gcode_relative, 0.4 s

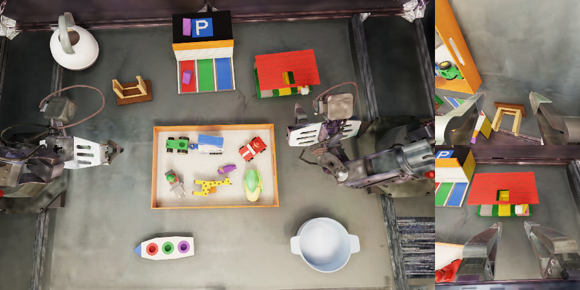R 121 -229 94, 85 12 -51, 13 -99 -1, 37. L 40 255 83, 34 -32 -88, 16 95 -28, 62. Camera -108 -17 725, 22 1 -98, -4 -100 -2

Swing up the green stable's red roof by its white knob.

T1 G91 G1 X4.9 Y-7.9 Z-3.7 A-0.8 B-0.6 C-1.9 S35.8
